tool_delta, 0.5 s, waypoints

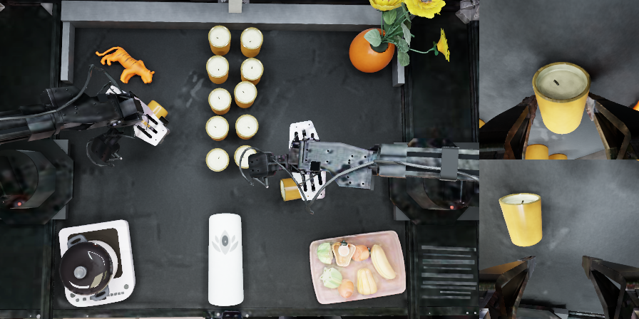R 173 774 46, 20 98 0, -15 3 99, 54. L -186 824 158, 12 98 14, -77 0 63, 49. Camera 856, 3 100 7, 100 -3 0

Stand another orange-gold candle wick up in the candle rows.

R500501496500501500501 L488499421527471452457
